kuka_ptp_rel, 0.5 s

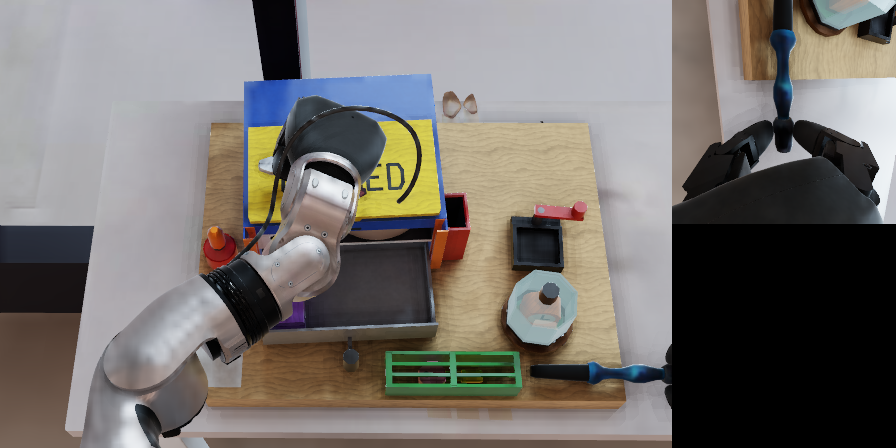R joints 0 -65 37 15 -6 1 -44, 272 -311 47, 47 19 -86, 87 2 49, 18, tips -11 64 126, -11 90 123, -47 34 57. L joints -72 19 -67 31 41 36 -30, 417 34 146, 3 2 -100, 91 -41 2, 14, tips 23 67 118, 27 87 123, 51 33 44. Camera 3 2 892, 45 3 -89, 4 -100 -1

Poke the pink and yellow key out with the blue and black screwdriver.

R: GRIP(0.0)
L: PTP_REL {A1 0.23, A2 -0.22, A3 0.39, A4 0.40, A5 0.64, A6 -0.18, A7 -0.19}
L: GRIP(0.0)
